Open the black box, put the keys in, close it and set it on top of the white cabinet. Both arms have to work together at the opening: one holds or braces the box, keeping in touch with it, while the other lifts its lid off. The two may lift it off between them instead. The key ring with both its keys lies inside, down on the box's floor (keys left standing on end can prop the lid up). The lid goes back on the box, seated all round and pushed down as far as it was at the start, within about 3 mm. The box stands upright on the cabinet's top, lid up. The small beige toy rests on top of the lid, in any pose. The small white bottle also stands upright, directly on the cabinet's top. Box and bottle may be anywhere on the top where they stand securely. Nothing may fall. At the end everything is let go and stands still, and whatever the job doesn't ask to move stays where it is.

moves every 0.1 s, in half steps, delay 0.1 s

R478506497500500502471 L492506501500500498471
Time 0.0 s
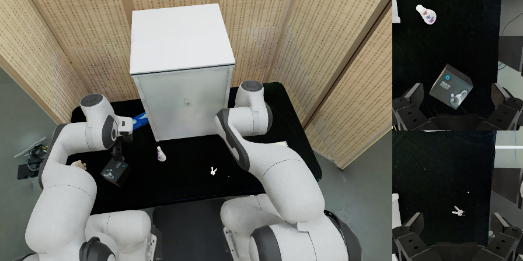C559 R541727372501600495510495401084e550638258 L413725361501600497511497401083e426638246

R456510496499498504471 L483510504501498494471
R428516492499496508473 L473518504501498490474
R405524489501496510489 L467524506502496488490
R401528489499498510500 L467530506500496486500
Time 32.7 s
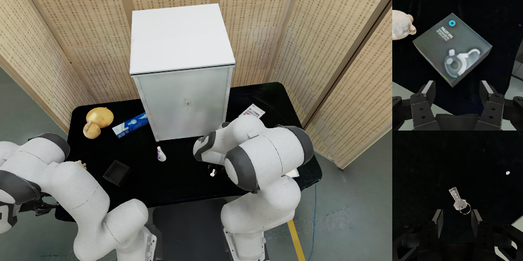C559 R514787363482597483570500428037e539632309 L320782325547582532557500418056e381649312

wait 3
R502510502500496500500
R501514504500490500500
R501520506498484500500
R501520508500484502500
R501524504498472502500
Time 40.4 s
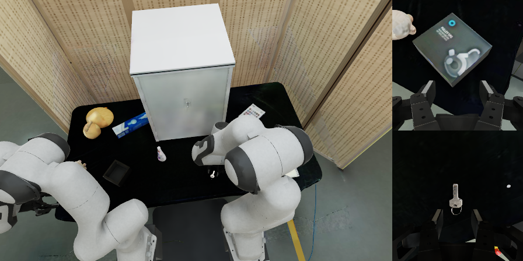C559 R514787359491597477593500463037e539632308 L320782325547582532557500418056e381649312

R497500504
R498500502
hold
R496506501
R496512501
R494518501
R494524503500498500500
R494530503
R494536503
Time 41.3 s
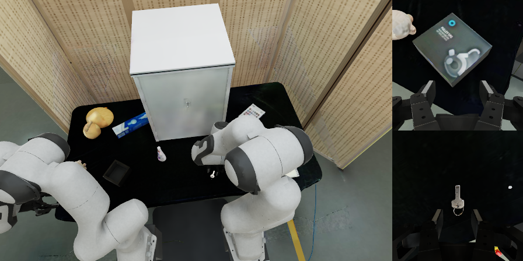C559 R513787360491597477593500464037e539632309 L320782325547582532557500418056e381649312

R492542501500496502500
R492544501
R490546501
R492538501
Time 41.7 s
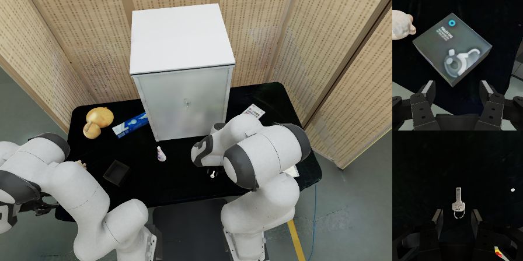C559 R513790360492597478593500464037e538633311 L320782325547582532557500418056e381649312

R492538503
R491538507
R491540507
R491542507
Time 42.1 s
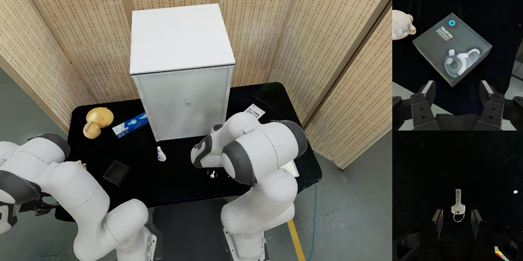C559 R513792359492597478593499464037e537634315 L320782325547582532557500418056e381649312

R491542507
R491540505
R491540505
R491538505
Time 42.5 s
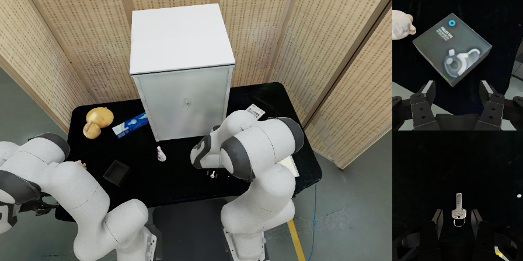C559 R513794360492597478593499465037e537635318 L320782325547582532557500418056e381649312

R493538505
R493538505
R493538505
R494540503
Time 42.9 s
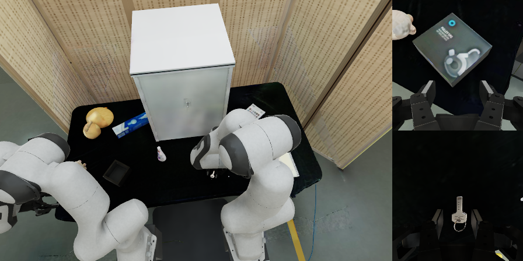C559 R513796360493597478594499465037e536636320 L320782325547582532557500418056e381649312

R500500500500500500500
R500500500
hold
hold
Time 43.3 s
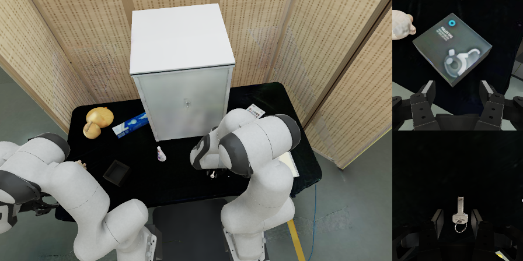C559 R513796360493597478594499465037e536636320 L320782325547582532557500418056e381649312

hold
hold
hold
hold
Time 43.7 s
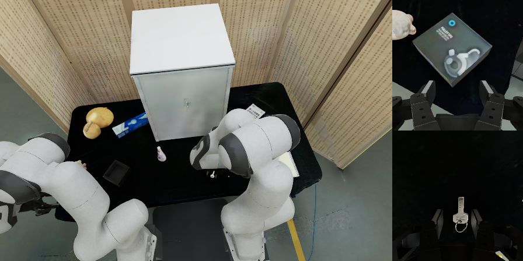C559 R513796360493597478594499465037e536636320 L320782325547582532557500418056e381649312

hold
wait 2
R498500498
R498498498
R498498498500500500463
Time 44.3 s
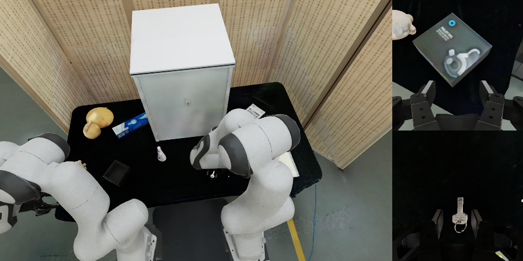C559 R513796360493597478594499465037e536636320 L320782325547582532557500418056e381649312

R498498498500500500463
R500498498500500500464
R504500497498500500480
R507504493498500500488
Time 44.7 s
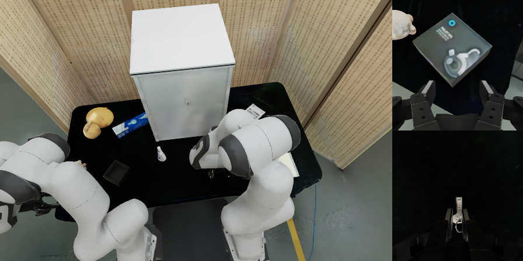C559 R512795360493597478594499465012e536635319 L320782325547582532557500418056e381649312

R507504495498500500488
R505504495498500500488
R505504495
R504504497
R504504497
R504504497
R504504497
R504504497
R504504497
R504504497
R502504498
R502502498
R502502498
R502502498
R502502498
R502502498
R502502498
R502502498
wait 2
R502480498
R502458498
R494436497
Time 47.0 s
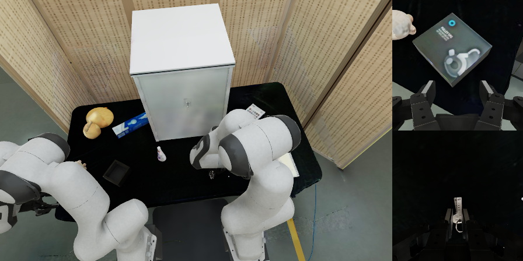C559 R513795359493597476594499465012e536635318 L320782325547582532557499418056e381649312

R484418502
R458412500506502501490
R436416495506502501490
R429428490506502499490
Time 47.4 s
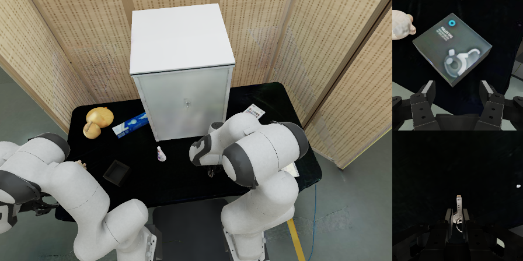C559 R509786359492597475593499465012e538633310 L320782325547582532557499418056e381649312

R415438485
R405446485
R397448486
R390448489501504504490
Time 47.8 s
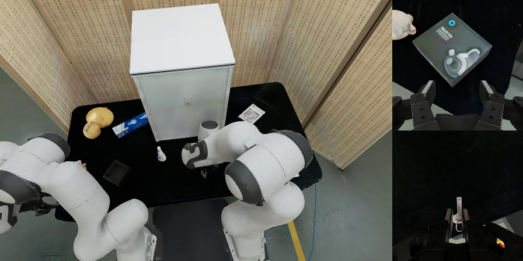C559 R497779356494597477594497465012e538631301 L320782325547582532557499418056e381649312

R386448489501504506490
R385448488499506506490
R383450488499506506490
R381452488499506506490
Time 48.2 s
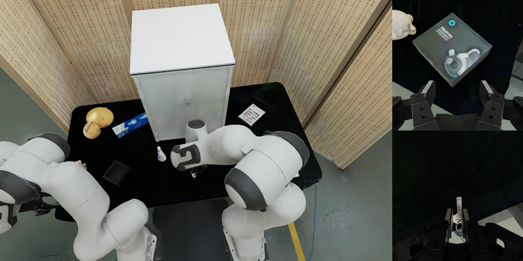C559 R486775354494597477593497464012e536631300 L320782325547582532557499418056e381649312

R379454488499504506490
R379458486499504506490
R377464485497504506490
R375468487495506505490
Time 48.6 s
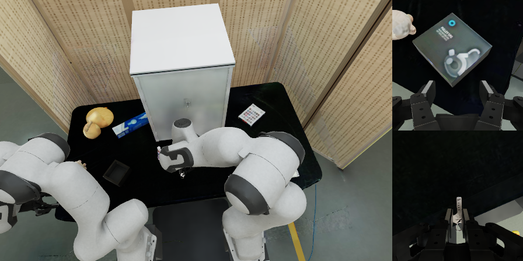C559 R472769353493597478593498463012e535631299 L320782325547582532557499418056e381649312

R374474489495506505490
R374476491493504505490
R374478491494504503490
R374480493494502503490
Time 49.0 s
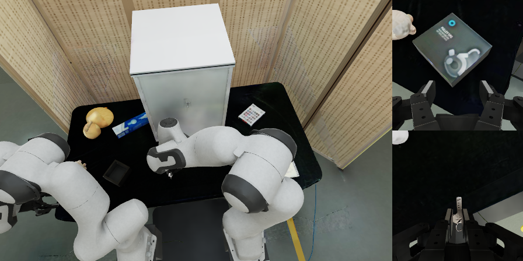C559 R455765351491597477592500461012e531632303 L320782325547582532557499418056e381649312

R375482497
R377482498
R377484500496502499490
R377486500
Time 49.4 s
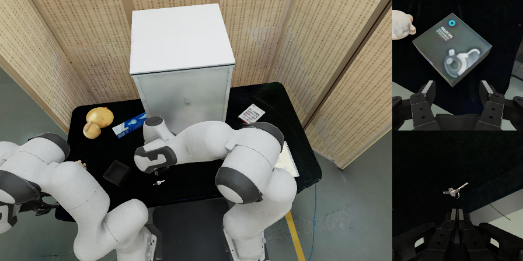C559 R442763350490597477592500460001e527634308 L320782325547582532557499418056e381649312

R375488499
R500500500500500500500
R500500500
R518498500
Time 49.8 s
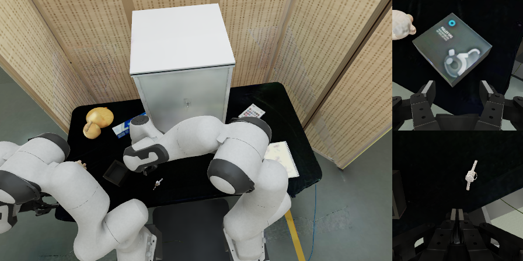C559 R435763350491596475591498459001e524636313 L320782325547582532557499418056e381649312

R502488502
R494484501
R494484499
R494484499
R493502493510498501536
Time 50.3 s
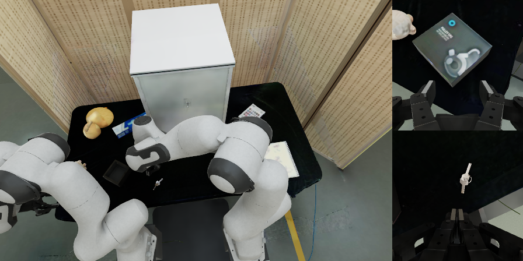C559 R436764350491596475591498458001e524636313 L320782325547582532557499418056e381649312

R494522487516500500536
R493550477525502495535
R492568467527506494522
R486562466523504495510
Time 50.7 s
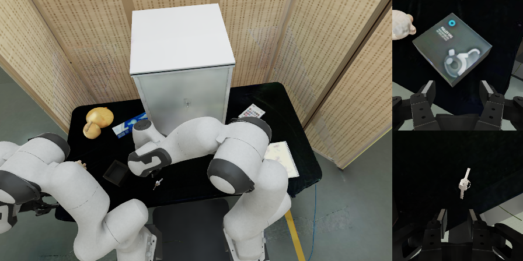C559 R437769349494598483590498457037e523637313 L320782325547582532557499418056e381649312

R482560469521504497500
R482552481518504498500
R483546488518504498500
R483540490514504500500
